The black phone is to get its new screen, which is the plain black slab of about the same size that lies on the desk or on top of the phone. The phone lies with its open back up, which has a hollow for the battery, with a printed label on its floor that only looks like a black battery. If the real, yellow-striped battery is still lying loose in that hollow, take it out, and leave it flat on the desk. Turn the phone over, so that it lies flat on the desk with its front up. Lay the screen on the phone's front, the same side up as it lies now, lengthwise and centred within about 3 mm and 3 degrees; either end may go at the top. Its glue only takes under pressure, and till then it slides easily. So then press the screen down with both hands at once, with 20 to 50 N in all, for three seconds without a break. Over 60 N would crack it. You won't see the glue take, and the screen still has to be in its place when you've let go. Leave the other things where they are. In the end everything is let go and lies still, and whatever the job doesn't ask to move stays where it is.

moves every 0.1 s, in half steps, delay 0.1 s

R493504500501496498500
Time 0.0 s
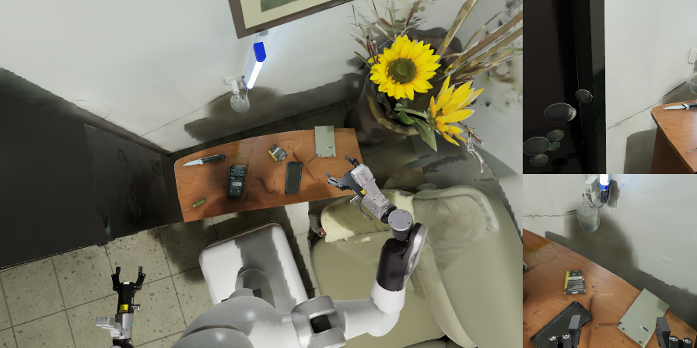C585 R552760282450557565578496563070e585765172 L379794198497528596600498504070e422742076

R487508501501490496500
R460524498501470488500e530460502
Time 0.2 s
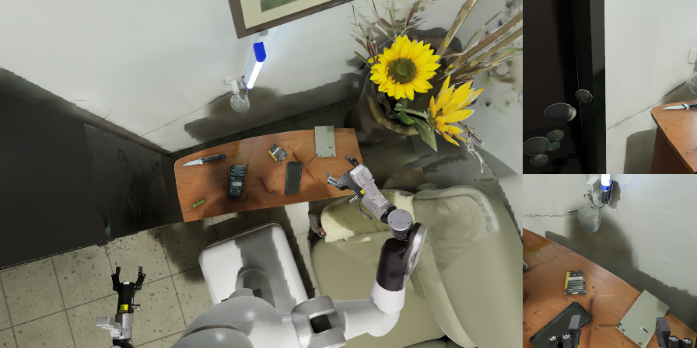C585 R551761282449557565576495564070e586764173 L379794198497528596600498504070e422742076

R437538498503454482500e544442515
R419558495502440474500
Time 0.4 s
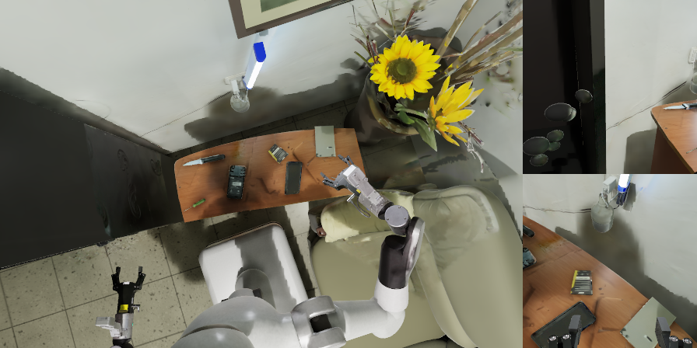C585 R546763283444558559567490574070e589760174 L379794198497528596600498504070e422742076

R406564496504430471500
R402564495505428469500
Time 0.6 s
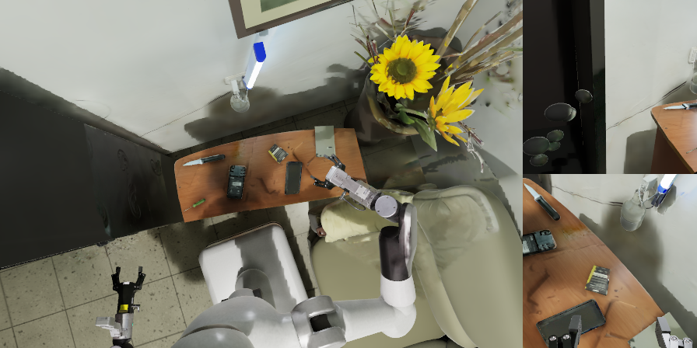C585 R534771282436564542540482590070e594752181 L379794198497528596600498504070e422742076

R402560498505428469500e534372612
R404558499505428469500e519284640
